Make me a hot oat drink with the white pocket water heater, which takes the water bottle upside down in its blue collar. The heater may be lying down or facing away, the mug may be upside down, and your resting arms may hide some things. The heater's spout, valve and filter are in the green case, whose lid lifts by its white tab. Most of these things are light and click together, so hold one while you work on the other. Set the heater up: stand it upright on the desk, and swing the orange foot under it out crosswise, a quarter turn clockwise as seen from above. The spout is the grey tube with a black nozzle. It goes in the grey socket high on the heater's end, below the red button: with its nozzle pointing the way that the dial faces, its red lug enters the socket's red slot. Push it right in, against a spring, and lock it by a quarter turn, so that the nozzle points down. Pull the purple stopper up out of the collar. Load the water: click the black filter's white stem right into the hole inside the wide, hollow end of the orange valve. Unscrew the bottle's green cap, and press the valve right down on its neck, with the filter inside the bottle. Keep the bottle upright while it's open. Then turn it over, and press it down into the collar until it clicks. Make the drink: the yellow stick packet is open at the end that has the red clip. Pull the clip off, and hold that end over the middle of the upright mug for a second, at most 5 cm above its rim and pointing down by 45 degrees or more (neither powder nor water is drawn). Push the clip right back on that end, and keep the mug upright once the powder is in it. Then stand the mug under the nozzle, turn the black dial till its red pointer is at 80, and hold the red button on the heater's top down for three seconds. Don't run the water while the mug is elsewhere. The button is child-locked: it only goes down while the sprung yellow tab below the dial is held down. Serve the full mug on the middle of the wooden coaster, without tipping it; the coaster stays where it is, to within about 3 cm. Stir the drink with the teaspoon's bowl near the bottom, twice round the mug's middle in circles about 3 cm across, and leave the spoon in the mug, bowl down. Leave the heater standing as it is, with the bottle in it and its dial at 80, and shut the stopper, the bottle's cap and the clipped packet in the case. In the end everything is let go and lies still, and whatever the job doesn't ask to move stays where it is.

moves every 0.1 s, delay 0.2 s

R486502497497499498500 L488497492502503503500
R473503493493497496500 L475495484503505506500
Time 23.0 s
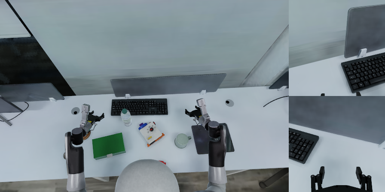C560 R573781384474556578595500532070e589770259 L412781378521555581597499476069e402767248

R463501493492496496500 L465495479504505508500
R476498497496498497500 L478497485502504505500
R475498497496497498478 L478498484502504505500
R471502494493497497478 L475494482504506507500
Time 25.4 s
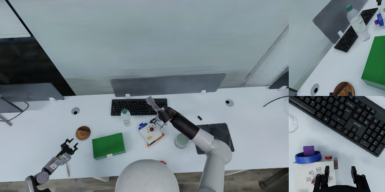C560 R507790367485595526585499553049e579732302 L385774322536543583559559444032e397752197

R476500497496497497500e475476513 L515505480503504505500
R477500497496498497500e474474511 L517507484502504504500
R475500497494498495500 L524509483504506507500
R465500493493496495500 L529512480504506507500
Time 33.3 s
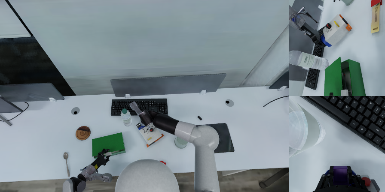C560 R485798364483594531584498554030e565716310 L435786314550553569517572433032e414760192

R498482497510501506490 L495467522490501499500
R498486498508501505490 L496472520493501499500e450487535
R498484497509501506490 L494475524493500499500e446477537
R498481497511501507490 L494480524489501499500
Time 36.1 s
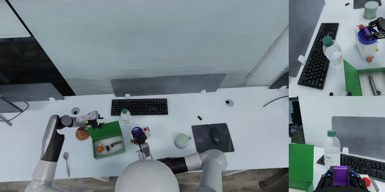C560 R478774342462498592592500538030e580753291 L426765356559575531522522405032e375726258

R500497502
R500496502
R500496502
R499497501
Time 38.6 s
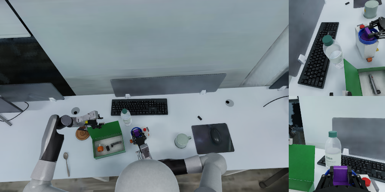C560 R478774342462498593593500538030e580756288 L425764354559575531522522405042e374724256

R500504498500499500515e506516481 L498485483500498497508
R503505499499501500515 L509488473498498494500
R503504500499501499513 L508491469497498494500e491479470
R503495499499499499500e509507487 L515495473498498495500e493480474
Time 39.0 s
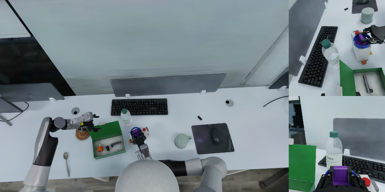C560 R478774342462496592592500538041e581760283 L425756345564571531526518405068e371719248

R505484499e514505485 L522497475498498495500
R509483500497499499500 L526499476497499495500
R515486501496495497500 L528502479497498496500
R523486504497491496500e542478490 L532504482498498495500
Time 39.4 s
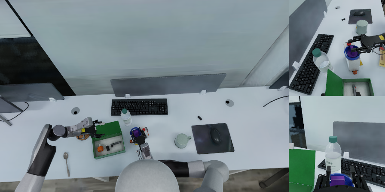C560 R479767342458499591591500542043e588758280 L434754336568566531530514406069e369713240

R529488507498491496500e546473486 L533505483498499495500
R533492507497491496500 L532511487497499496500
R533491507496490495500 L533514491497499495500
R533490508497490495500 L534515492497500495500
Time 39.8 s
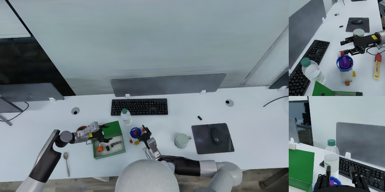C560 R487762343447503584584499554043e600749277 L445755332571563532534510406069e368712238

R533490508498490495500 L529523495498500495500
R534492509497490494500 L524529499498500495500
R533491509497491495500 L521532500497499496500
R533491509497491495493 L517533503498499497500
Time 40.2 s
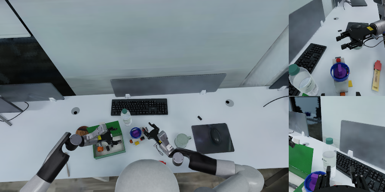C560 R498758346433511574574497567043e614734270 L456763331575558532535506407069e369717241

R534493509497491495493 L514535503499500497500
R535494511498492495495 L512536503498499497500
R534496510497491495500 L513536503498499497500
R533497510496491495500 L514536504498500496500
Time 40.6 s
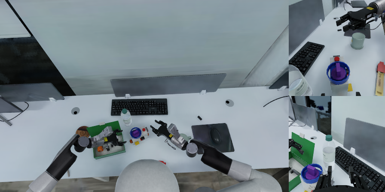C560 R509754348423517562562496578037e621723262 L462776333576556533537503407069e371724245

R533497511497491495500 L513535504498500496500
R536497510497490495500 L508522502
R540498511496489495500 L504508499
R531498510497492496500
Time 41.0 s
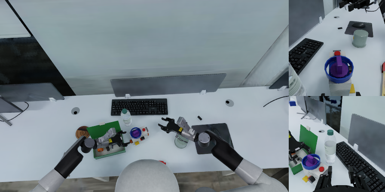C560 R522752350414526544545496589037e623717258 L466788334579553532538500407069e373731248

R528500510497491495500
R529503508496486494500
R525506511496486492500
R514511509497487491500
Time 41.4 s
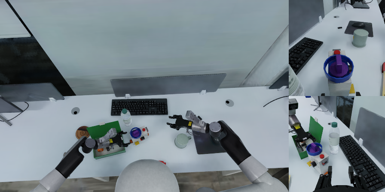C560 R533753352411536527527497596037e622718262 L466788334579553532538500407069e374732248

R498516504498486490500e486514529
R489522502499486489500e483514530
R478526499499488490500
R475529498500489490500
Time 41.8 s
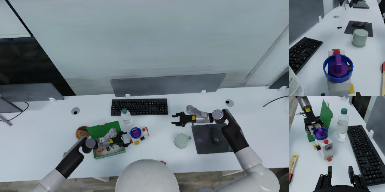C560 R533760354414550508507496600037e617721273 L466788334579553532538500407069e374732248

R480521497500492493500
R481522497500492493500
R481528497500491491500
R479527496499491492500
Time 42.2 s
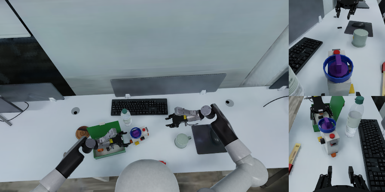C560 R525770353420561499494494600037e610724282 L466788334579553532538500407069e374732248

R480528496499492492500
R481531497500492492500
R480533496500491492500
R481534496500492492500e477499520
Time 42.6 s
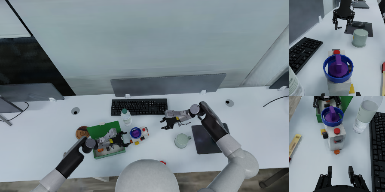C560 R518779352428569491483495598037e603725289 L466788334579553532538500407069e374732248

R481534496499492492500e476498520
R484531497500493492500
R489521498500495495500
R492518497499496496500
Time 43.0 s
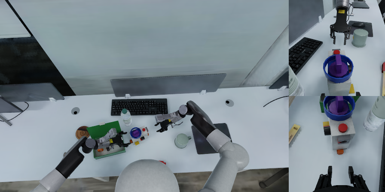C560 R510792351437576484471497596037e595726296 L466788334579553532538500407069e374732248

R493519498499497496500
R492518497499497496500
R494516497499497497500e489495507
R496514497499498498500e491494507
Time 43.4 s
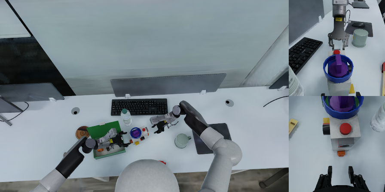C560 R507798351442579481466498594037e589727300 L466788334579553532538500407069e374732248

R499510500500499497500
R498508499500499498500
R497509499500499498500
R498510499500499498500
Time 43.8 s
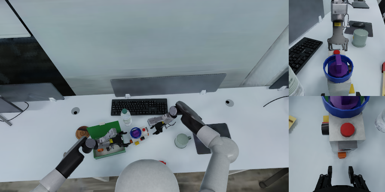C560 R505801351445581479463499593037e585726302 L466788334579553532538500407069e374732248

R498510498499499498500
R500508497e495496503
R501505497e498495502
R503502500
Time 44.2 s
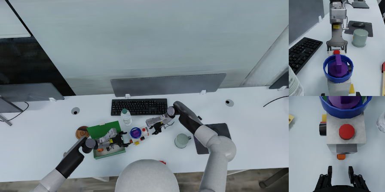C560 R504804350447582478462500592037e583726303 L466788334579553532538500407069e374732248

R501502500
R501503499
R501503498
R502503498
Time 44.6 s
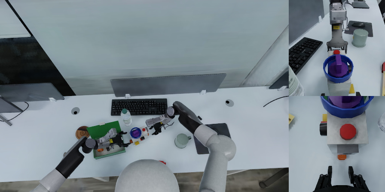C560 R504804351447582478462500592037e583725303 L466788334579553532538500407069e374732248

R502503498
R502503498
R502503498
R502503498
R501502499
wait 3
R492510500500499500500 L506505503500499500500
R486516501500498500500 L511508506
R487514499 L510507503
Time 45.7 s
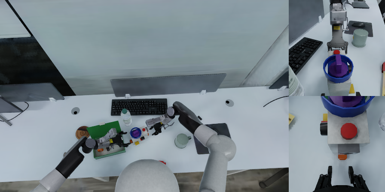C560 R503805351447582478462500593037e582726304 L467788335578553533538500408069e374733249

R490512499 L509507504500499500500
R492512498 L509507505
R492512497 L510507504
R495508498e493498503 L506505503
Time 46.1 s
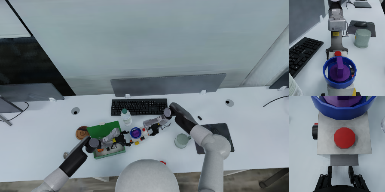C560 R498811350447582477461500592037e577728305 L472792337578553533539500408069e376736251

R498504499e495495503 L505504503500499500500
L504504503
R500498502 L505505503
R499498501 L505505503
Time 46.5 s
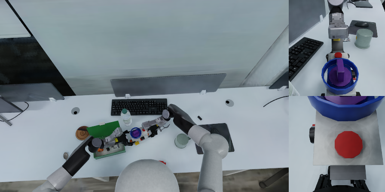C560 R498813350447582477461501592037e576728305 L474793338578552534540500408069e378738253

R499498501 L506504503500499500500
L504503503
R499499501500499500463 L502502501499500500460
R499499501500499500463 L500502500499500501460
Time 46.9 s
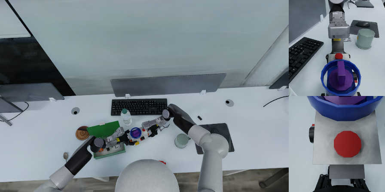C560 R498813350447582477460500592031e575728306 L476794339578553535541500409063e379740254

R500499501500500500475 L500501500500500500460
R500499500501500500481 L500500500500500500460
R500499500501500500481 L500500500500500500460
R499499500500499500481 L500500500500500500460
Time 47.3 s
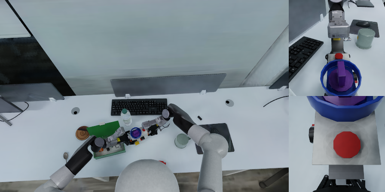C560 R498813350448582477460500592020e575728306 L476795339578553534541500409054e379740254

R499499501
R499499500
R500500500
hold
